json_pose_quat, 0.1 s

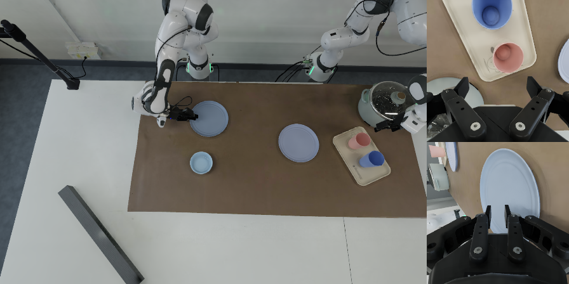R 426 -410 73, -5 83 -55, 4 -55 -83, 25. L 533 526 209, 1 -10 -100, 7 -99 10, 88. Camera 953 -294 1300, -30 -1 -95, -2 100 0
{"right": {"position": [0.426, -0.410, 0.073], "rotation": [0.473, -0.880, -0.030, 0.009], "gripper": 0.025}, "left": {"position": [0.533, 0.526, 0.209], "rotation": [0.048, 0.998, 0.034, 0.001], "gripper": 0.088}}

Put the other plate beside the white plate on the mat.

{"right": {"position": [0.423, -0.453, 0.067], "rotation": [0.461, -0.886, -0.031, 0.016]}}
